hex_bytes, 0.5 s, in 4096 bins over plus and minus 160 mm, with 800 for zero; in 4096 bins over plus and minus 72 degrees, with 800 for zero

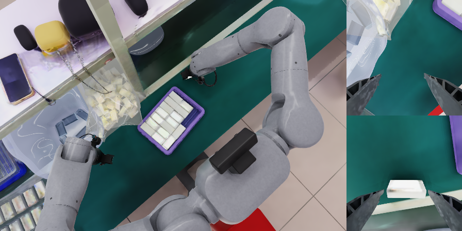R 101 1050 475, -10 97 24, -92 0 -38, 82. L -306 957 41, 0 100 0, 98 0 -19, 82. Camera 1089, 0 97 23, 100 0 0

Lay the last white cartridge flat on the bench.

7FF80284F8018048034CB80080080080080080000D
